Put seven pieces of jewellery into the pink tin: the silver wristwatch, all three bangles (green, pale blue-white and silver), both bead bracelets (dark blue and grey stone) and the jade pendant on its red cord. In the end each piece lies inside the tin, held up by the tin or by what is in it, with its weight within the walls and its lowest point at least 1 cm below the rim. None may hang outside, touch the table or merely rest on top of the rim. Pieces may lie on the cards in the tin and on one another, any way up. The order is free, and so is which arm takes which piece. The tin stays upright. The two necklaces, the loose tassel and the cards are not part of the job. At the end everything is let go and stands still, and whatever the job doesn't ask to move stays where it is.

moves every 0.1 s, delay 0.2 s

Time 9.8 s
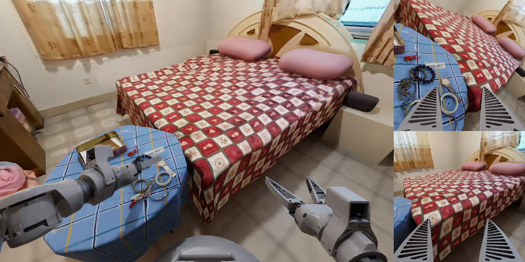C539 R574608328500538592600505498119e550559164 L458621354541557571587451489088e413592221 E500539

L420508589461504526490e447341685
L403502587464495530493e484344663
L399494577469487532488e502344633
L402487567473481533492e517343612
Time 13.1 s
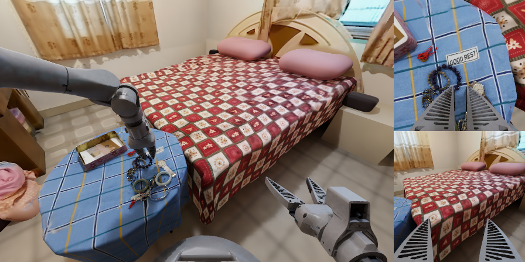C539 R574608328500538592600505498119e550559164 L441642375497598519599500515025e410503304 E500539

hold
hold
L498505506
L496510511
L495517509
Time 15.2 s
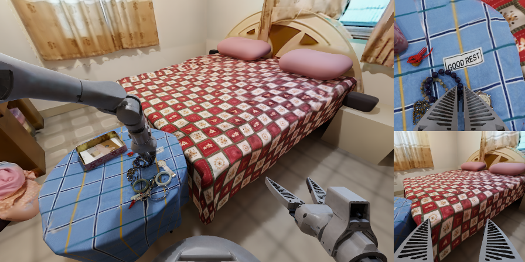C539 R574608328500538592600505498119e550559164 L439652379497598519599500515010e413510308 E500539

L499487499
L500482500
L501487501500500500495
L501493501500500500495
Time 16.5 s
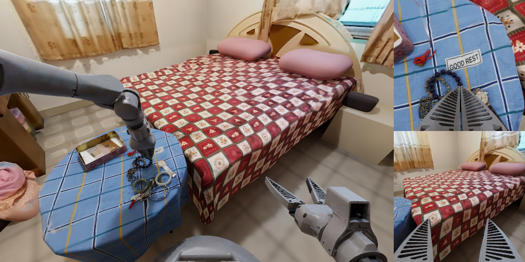C539 R574608328500538592600505498119e550559164 L439647379497598519599500515000e413507307 E500539

hold
L500500500500500500529
L500500500500500500529
L500500500500500500518
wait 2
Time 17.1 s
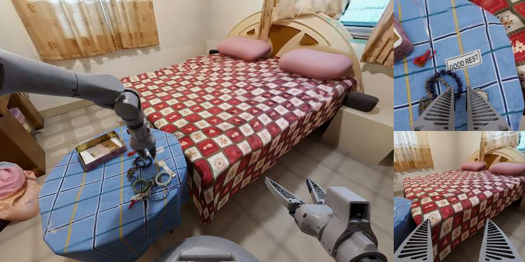C539 R574608328500538592600505498119e550559164 L439647379497598519599500515027e413507307 E500539

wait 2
L500503500
L500505500500499500500
L500507500
L500505500
L501505500500499500500
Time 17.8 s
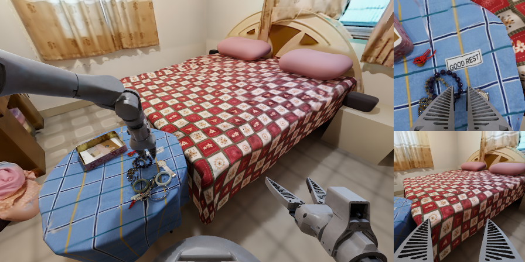C539 R574608328500538592600505498119e550559164 L439648379497598519599500516028e413508308 E500539

L501505501
L501506501500498499500
L501506501
L501506500
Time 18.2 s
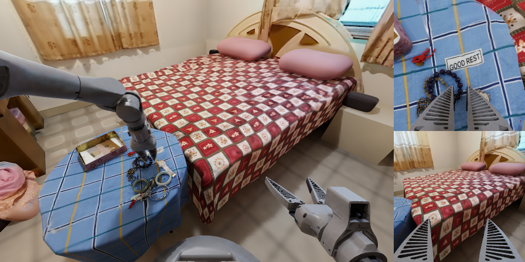C539 R574608328500538592600505498119e550559164 L439650379496598518599500517028e413509308 E500539

L501507500
L501505500
L500504501
L500504501
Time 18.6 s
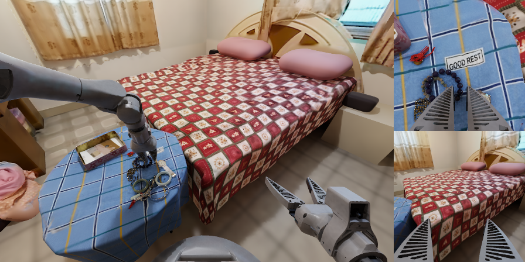C539 R574608328500538592600505498119e550559164 L439651379497598518598500518028e414510309 E500539

L500504501
L500504501
L499503501
L499503501
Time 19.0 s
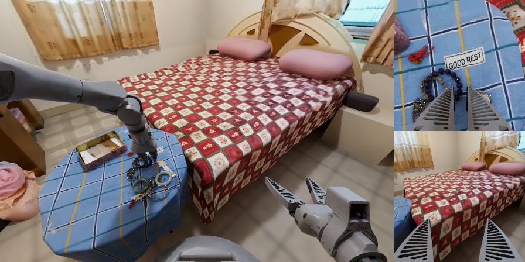C539 R574608328500538592600505498119e550559164 L439652378497598518598499518028e414510309 E500539

L499504501
L499504501
L499504501
L499504502
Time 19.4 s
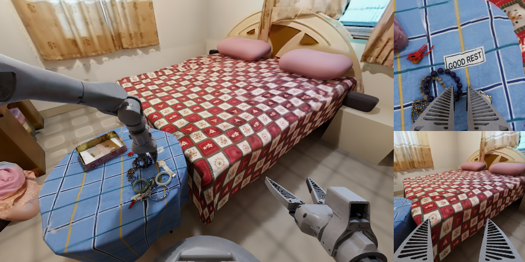C539 R574608328500538592600505498119e550559164 L439653378497598518598499518028e414511309 E500539

L499503501
L499502501e497505499
L500500500
L500500500
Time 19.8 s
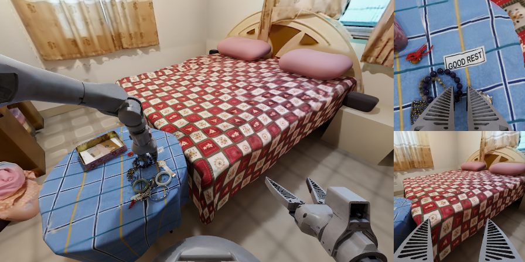C539 R574608328500538592600505498119e550559164 L440653379498598519598499518028e414511309 E500539

hold
hold
hold
hold
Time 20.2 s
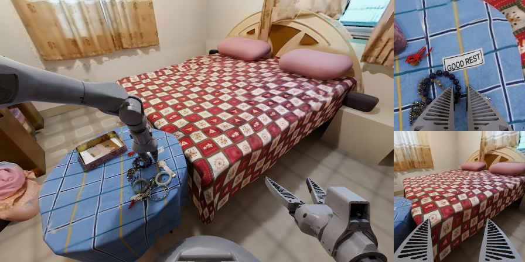C539 R574608328500538592600505498119e550559164 L440653380497598519598499518028e414512309 E500539

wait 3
L498500498500500500495
L497501496500500500495
L497500497500500500491
L497499500501500501491
L497499501501500501491
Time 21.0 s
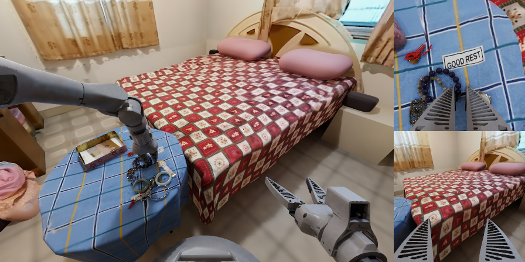C539 R574608328500538592600505498119e550559164 L440654378498598518598499518020e413512309 E500539

L498500501500500500493
L497499502500500500495
L498500501501500500495
L500500500501500500495
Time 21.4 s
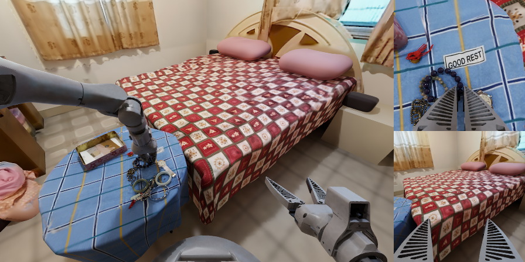C539 R574608328500538592600505498119e550559164 L439654378497598518598499518012e413512309 E500539

L500496501500500500506
L500493501
L500486500
L500482500
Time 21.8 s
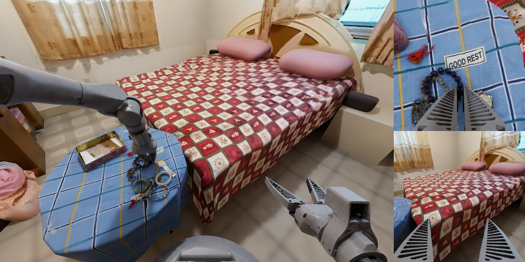C539 R574608328500538592600505498119e550559164 L439653379497598519598500518012e412511308 E500539

L501488500
L501495500
L502498499
L502498499
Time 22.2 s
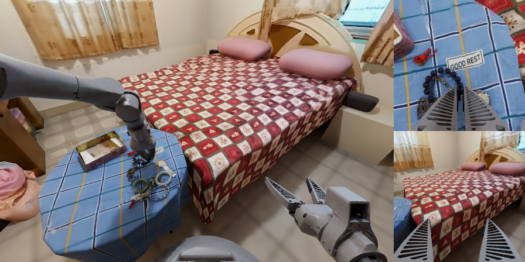C539 R574608328500538592600505498119e550559164 L439648379497598519598500518012e412509307 E500539

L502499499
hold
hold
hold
